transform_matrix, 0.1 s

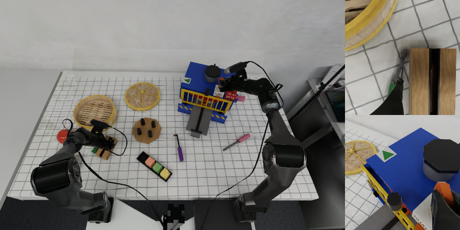R 496 -228 282, 70 42 -57, 51 -86 -1, 9. L 285 335 56, 32 -11 -94, -31 -95 1, 77. Camera -104 22 910, 55 -2 -84, 0 -100 2
right matrix: 0.497 0.513 0.700 0.496 0.288 -0.858 0.425 -0.228 0.818 -0.010 -0.574 0.282; gripper: 0.009
left matrix: 0.895 -0.314 0.317 0.285 -0.294 -0.949 -0.113 0.335 0.336 0.008 -0.942 0.056; gripper: 0.077

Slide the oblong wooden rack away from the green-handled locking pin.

right gripper: 0.000
left matrix: 0.892 -0.318 0.322 0.295 -0.298 -0.948 -0.111 0.332 0.341 0.003 -0.940 0.033; gripper: 0.076
